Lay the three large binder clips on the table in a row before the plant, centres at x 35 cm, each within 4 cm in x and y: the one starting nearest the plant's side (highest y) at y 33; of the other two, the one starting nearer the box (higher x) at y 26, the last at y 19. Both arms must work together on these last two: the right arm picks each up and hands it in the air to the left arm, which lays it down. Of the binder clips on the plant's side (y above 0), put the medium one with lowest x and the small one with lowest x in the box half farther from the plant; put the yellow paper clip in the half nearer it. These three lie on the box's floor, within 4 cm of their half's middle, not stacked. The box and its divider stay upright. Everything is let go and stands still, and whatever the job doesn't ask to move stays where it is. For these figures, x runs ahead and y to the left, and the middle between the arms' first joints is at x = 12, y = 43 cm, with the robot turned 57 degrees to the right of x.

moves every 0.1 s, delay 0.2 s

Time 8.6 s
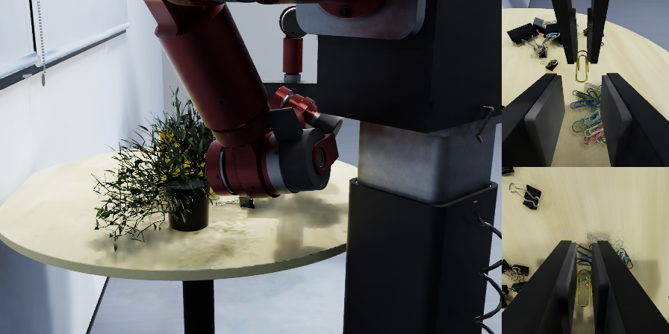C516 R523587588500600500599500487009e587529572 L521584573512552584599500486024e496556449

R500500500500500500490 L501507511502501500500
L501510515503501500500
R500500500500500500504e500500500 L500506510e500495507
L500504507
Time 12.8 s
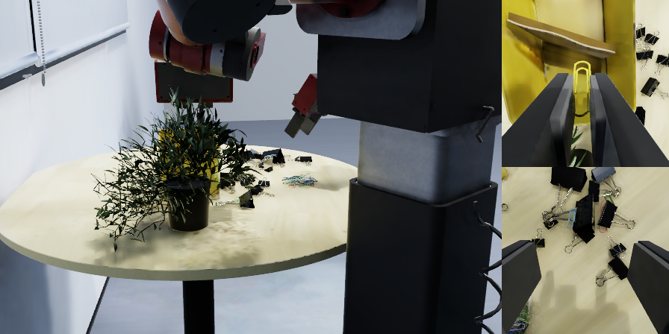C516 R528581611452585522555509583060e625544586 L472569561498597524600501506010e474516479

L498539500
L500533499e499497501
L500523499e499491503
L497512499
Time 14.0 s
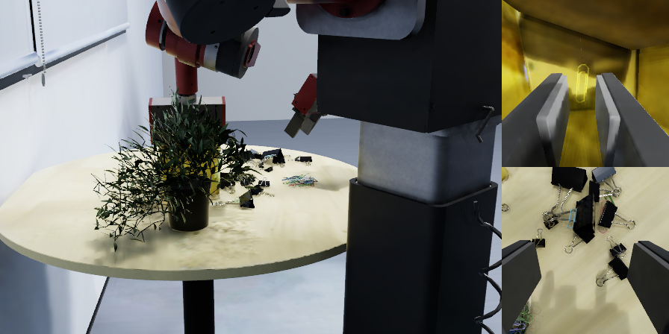C516 R528581611452585522555509583060e625544586 L469590560499598519600500508017e473512480

Le501495502
Le502495502
Le502495502
Le502495502
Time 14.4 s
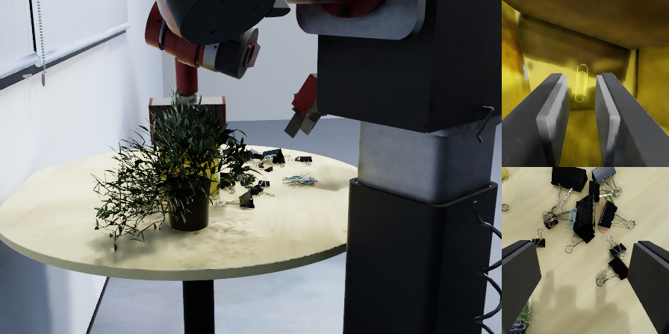C516 R528581611452585522555509583060e625544586 L469590560499598519600500508017e473512480

Le501495502
Le501495502
Le502495502
Le502495502
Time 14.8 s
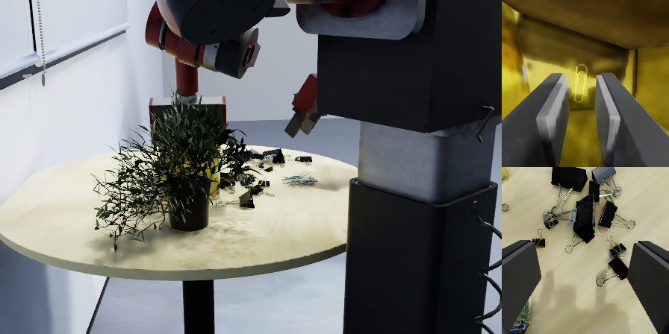C516 R528581611452585522555509583060e625544586 L469590560499598519600500508017e473512480

Le501495502
Le501495502
Le502495502
Le502495502
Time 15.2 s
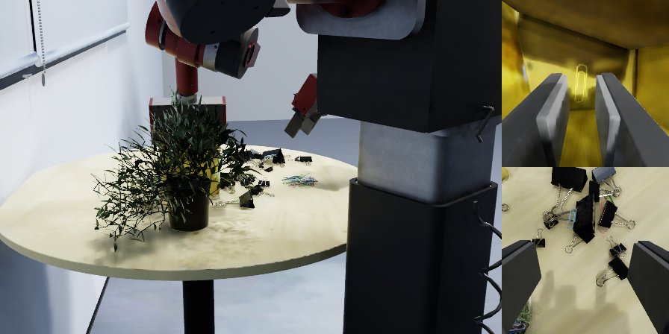C516 R528581611452585522555509583060e625544586 L469590560499598519600500508017e473512480

Le501495502
Le501495502
Le502495502
Le502495502
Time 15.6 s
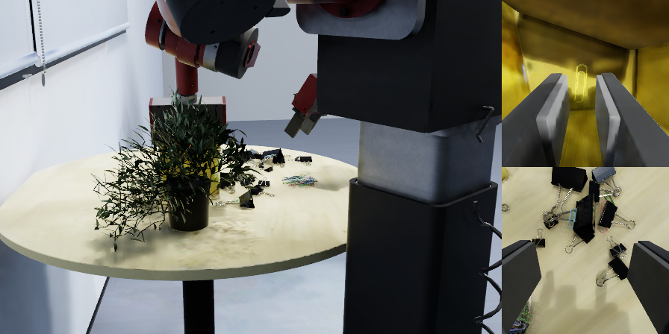C516 R528581611452585522555509583060e625544586 L469590560499598519600500508017e473512480

Le501495502
Le501495502
Le502495502
Le502495502
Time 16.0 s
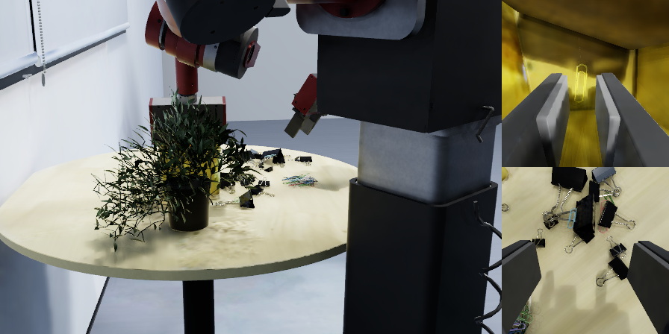C516 R528581611452585522555509583060e625544586 L469590560499598519600500508017e473512480

Le502495502
Le501495502
Le501495502
Le502495502
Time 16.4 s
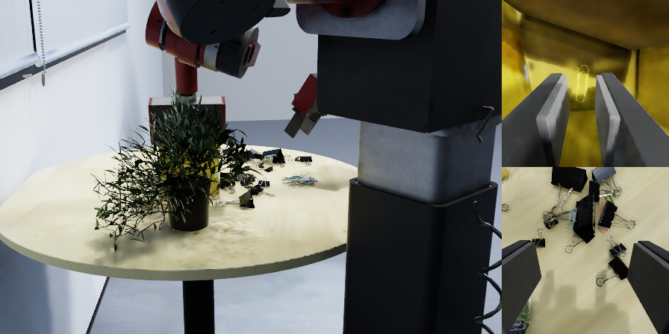C516 R528581611452585522555509583060e625544586 L469590560499598519600500508017e473512480

Le502495502
Le501495502
Le501495502
Le502495502
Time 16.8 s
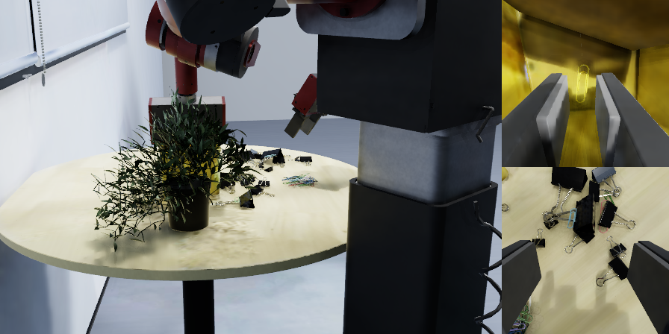C516 R528581611452585522555509583060e625544586 L469590560499598519600500508017e473512480

Le502495502
Le501495502
Le501495502
Le502495502
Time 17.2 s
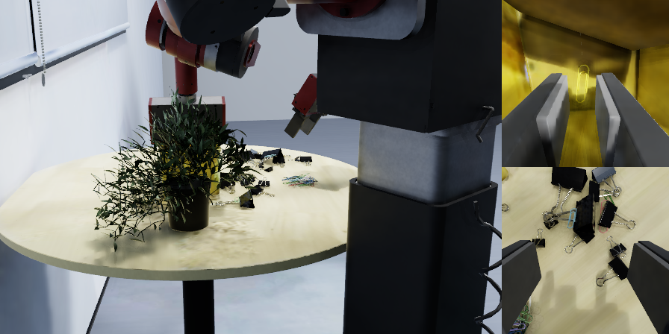C516 R528581611452585522555509583060e625544586 L469590560499598519600500508017e473512480

L500490500e498500499
L501481499e494502498
L501464498500501501500
L503450497500502501500
